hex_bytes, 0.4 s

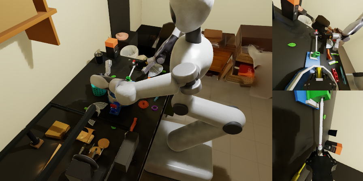R -13 927 1274, -84 48 25, -46 -88 12, 18. L -95 902 1011, 54 61 58, 83 -51 -23, 20. Camera 976, 0 69 72, 100 0 0

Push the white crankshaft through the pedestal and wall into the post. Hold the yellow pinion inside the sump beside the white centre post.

83D802803800800800FFF7DB7DC81E800800800FFF
